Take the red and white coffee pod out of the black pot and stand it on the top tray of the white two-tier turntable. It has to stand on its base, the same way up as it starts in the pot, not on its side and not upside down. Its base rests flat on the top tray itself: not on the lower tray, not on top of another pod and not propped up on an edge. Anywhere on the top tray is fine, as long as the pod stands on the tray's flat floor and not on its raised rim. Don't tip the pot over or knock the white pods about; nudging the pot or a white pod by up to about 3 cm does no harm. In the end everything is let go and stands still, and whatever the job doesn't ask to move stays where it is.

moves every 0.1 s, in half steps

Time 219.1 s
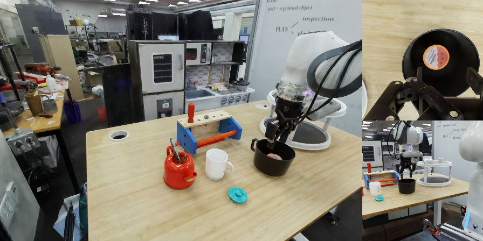C528 R585589375500600500413500450067e648458298

R512538499
R510558499
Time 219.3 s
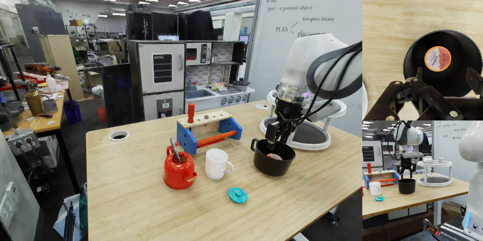C528 R585591375500600499413500450067e648459300

R505572498
R504578497
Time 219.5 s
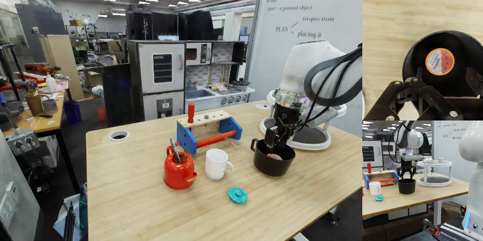C528 R585596375501600499413500450067e646460302

R502566496
R502552496
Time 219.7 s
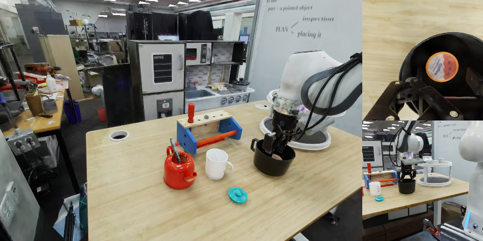C528 R586601375501600499413500450067e645462305

R502530496
R502514496
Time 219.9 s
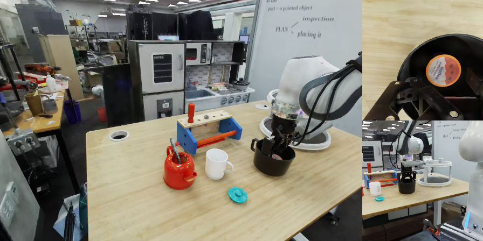C528 R586603375501600498413500450067e644463307

R504504497
R503500499
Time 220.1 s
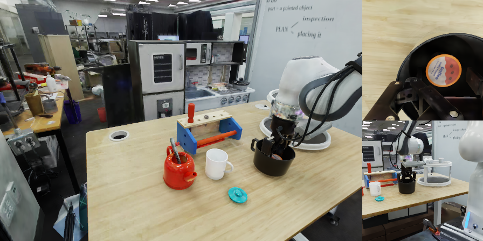C528 R585604376500600499413500450067e644463307

R504500497
R506500494
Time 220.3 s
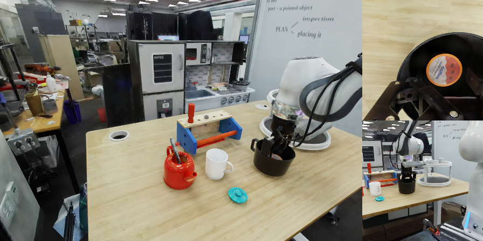C528 R585604376500600500413500450067e644463307

R504498493
R504498493
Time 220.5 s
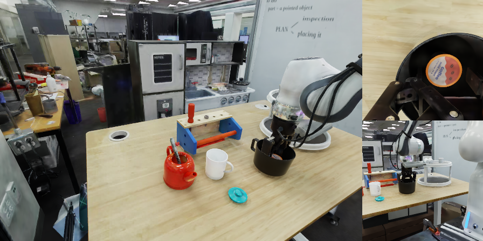C528 R585604376500600500413500450067e644463307

R503496495
R503496495
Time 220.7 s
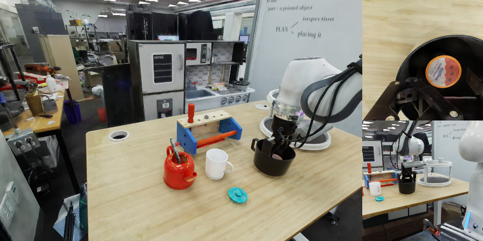C528 R586604375500600500413500450067e644463307

R502496496
hold
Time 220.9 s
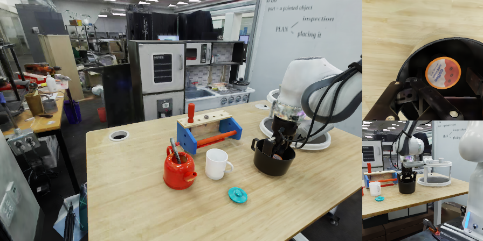C528 R586604375500600500413500450067e644463306

hold
hold
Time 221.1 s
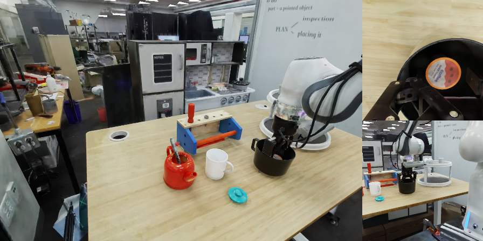C528 R586604375500600500413500450067e644463306

hold
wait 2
R499500502498500499460
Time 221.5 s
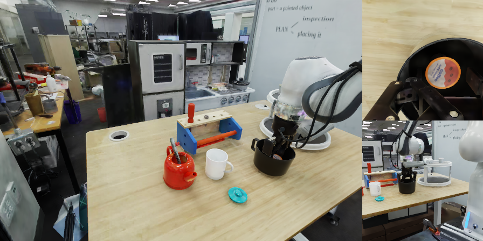C528 R586604375500600500413500450066e644462306

R499502502498500499460
R499502502498500499460
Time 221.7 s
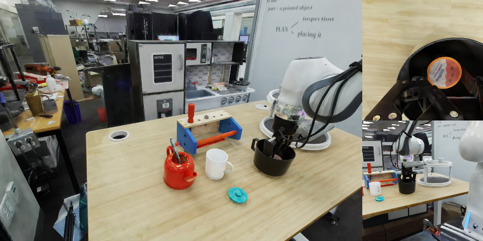C528 R586603375500600500413500450053e644462306

R499502502498500499460
R500502500498500499460
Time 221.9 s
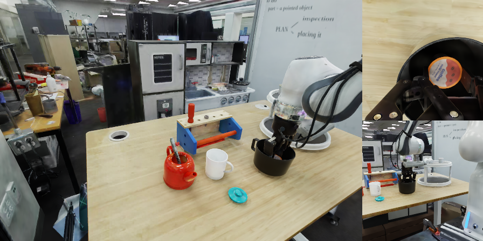C528 R586603375500600500413500450051e644462306

R500502500498500499460
R500484500498500499460
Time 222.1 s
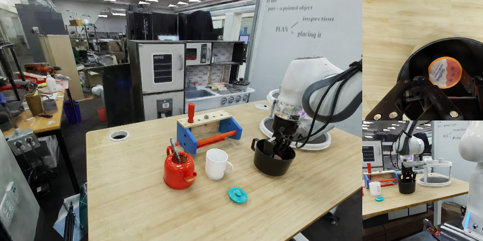C528 R586603375500600500413500450051e644462306

R500468500
R497436501
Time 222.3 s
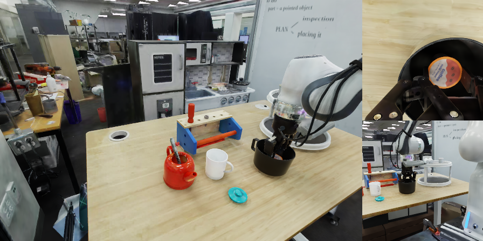C528 R586602375501600499413500450051e645462305

R497410501
R501370503
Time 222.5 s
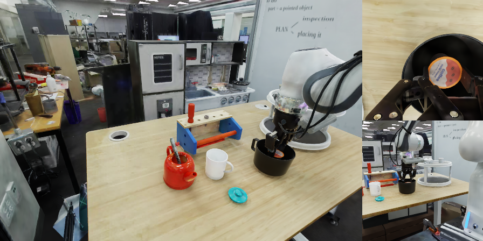C528 R587596376502600500413501450051e646460302

R504344502
R518326510
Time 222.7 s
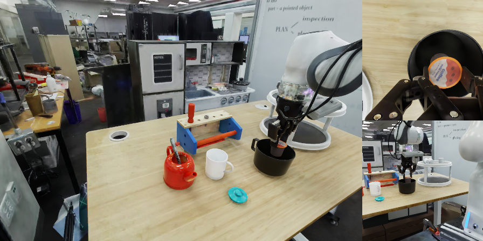C528 R587585376502600500413502451051e649458297

R530318516
R555328532500496504490
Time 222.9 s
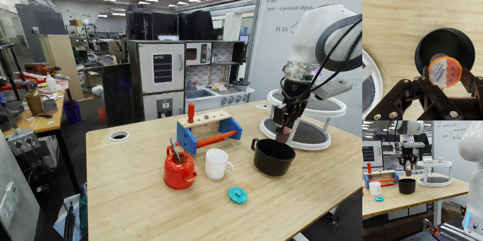C528 R589571378502600500413502451051e653455291

R574340544499496506490
R592364561497496505490
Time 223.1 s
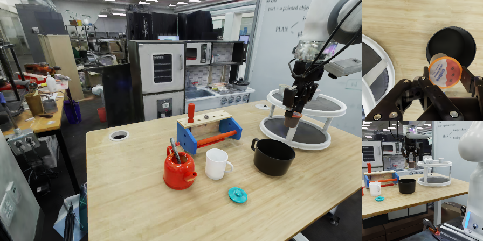C528 R595559381502600501413502451051e657454286

R604382572497496505490
R615406582497496505490
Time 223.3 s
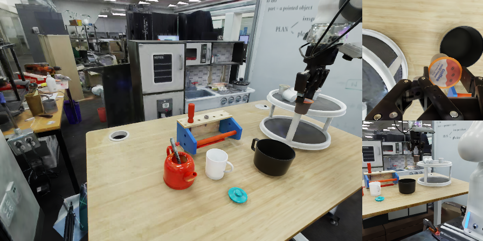C528 R604549387502600501413502451051e660453284

R620426590497496505490
R625450597497496505490
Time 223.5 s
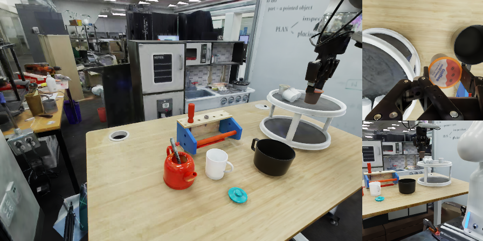C528 R615543393501600501413502452051e661453284

R627468601496496503490
R627498605496496503490
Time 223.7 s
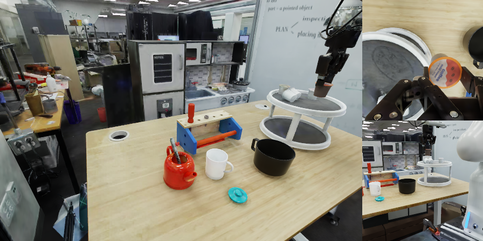C528 R626540399501600501412501452051e662453286

R626522611496494503490
R609558602496494503490
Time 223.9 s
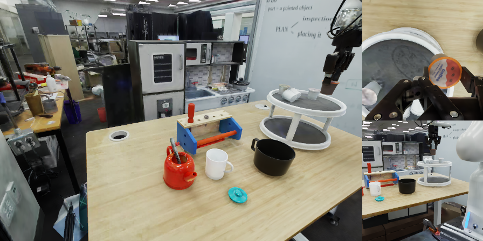C528 R637541406501600500412501452051e663454290

R592582595498494504490
R551592573500496504490
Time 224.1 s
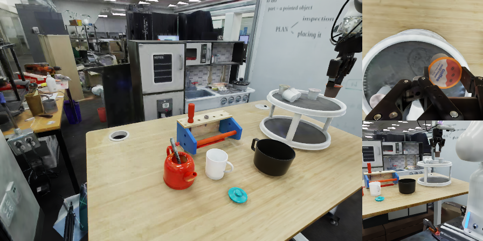C528 R645547411502600498412501452051e662455295

R521594554503496504490
R500576538503496504490
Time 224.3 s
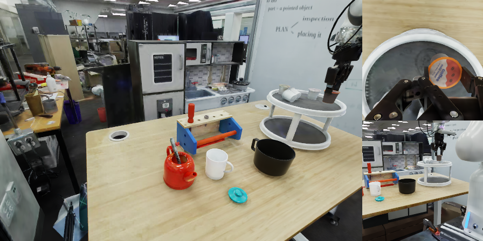C528 R647553414502600498412501452051e662457299

R490558527504494505490
R490546518504494505490
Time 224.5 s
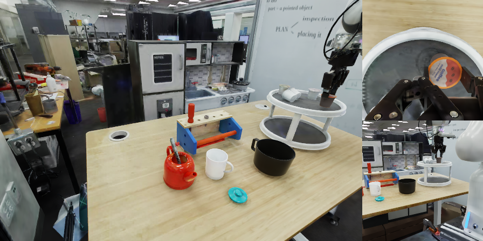C528 R647557415502600497413501452051e661457301

R491538513503496506490
R492528511503496506490
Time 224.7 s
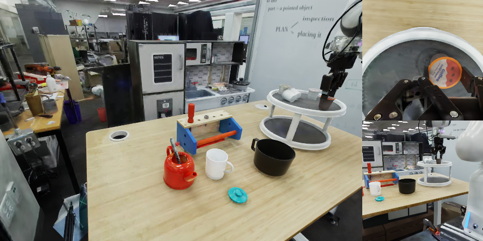C528 R647559415502600497413501451051e661458302

R492520511503496506490
R492514511506496506490
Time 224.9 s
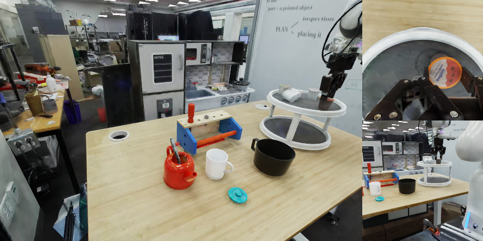C528 R647560415502600497413501451051e661458303

R492512511506496506490
R492512511504496505490
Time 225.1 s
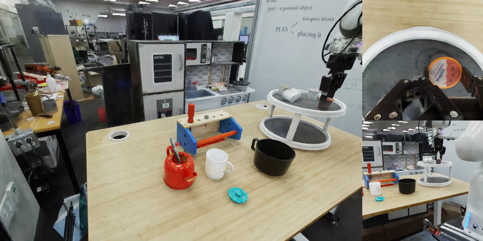C528 R647560415502600498413501451051e661458303

R493512510504496505490
R493510508503498504490
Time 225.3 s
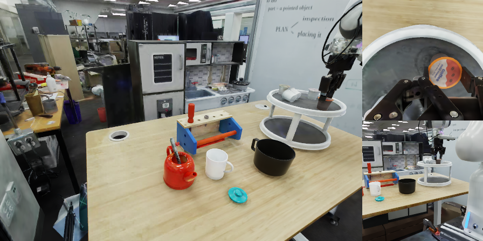C528 R647561416501600499413500450051e661458303

R497508505
R498506504
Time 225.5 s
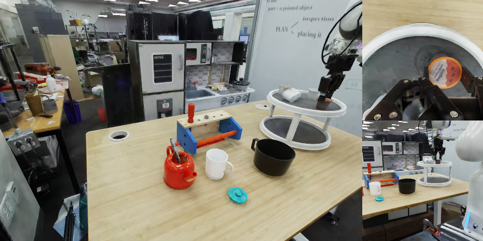C528 R646561416501600499413500450051e661458303

R499504502
R500504500
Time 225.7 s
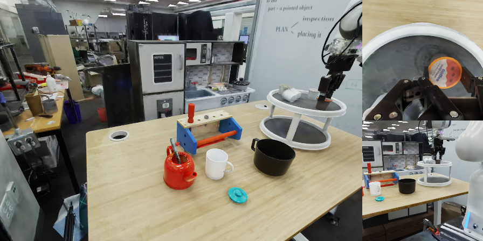C528 R646561416500600499413500450051e661458303

R500504500
R500504500
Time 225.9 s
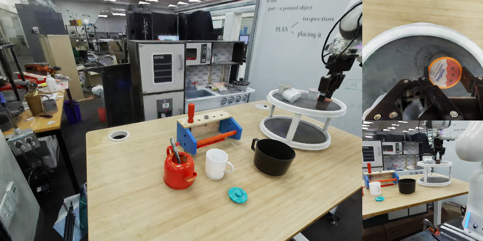C528 R646561416500600499413500450051e661458303

R500504500
R500504500
R500504500
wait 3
R500504500500500500520
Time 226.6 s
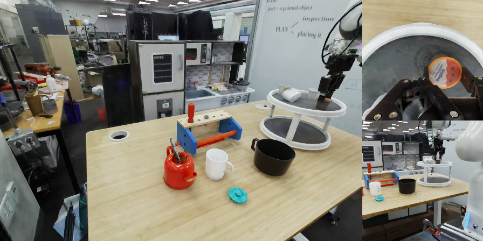C528 R646561416500600499413500450051e661458303

R500502500500500500520
R500502500500500500520
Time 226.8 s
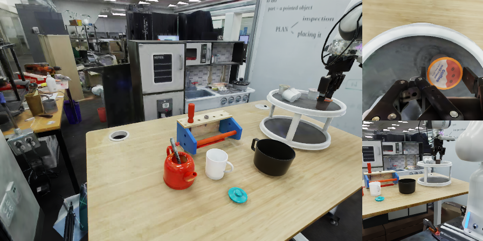C528 R646562416500600499413500450062e661458303

R500498500500500500513
R499486502
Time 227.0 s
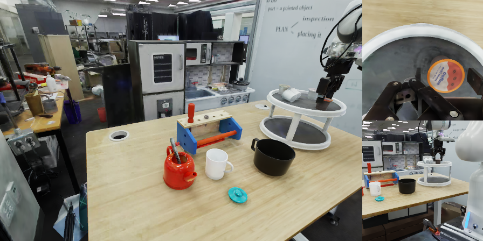C528 R646564416500600498413500450071e661458304

R499480502
R499466502
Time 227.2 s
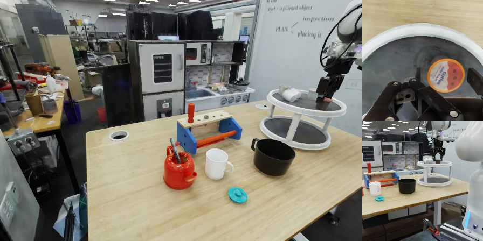C528 R646563416500600499413500450071e661458304

R500456500
R501432498
